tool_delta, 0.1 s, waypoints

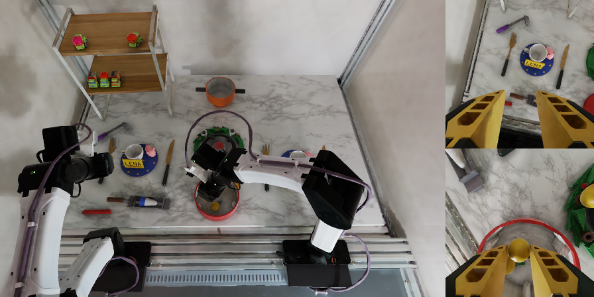R -40 787 297, -32 95 5, 48 12 87, 29. L -353 651 325, -10 84 53, 98 0 19, 41. Camera 850, 1 86 50, 100 -1 0

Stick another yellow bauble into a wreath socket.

R501501468500501500494 L501529489486512526501
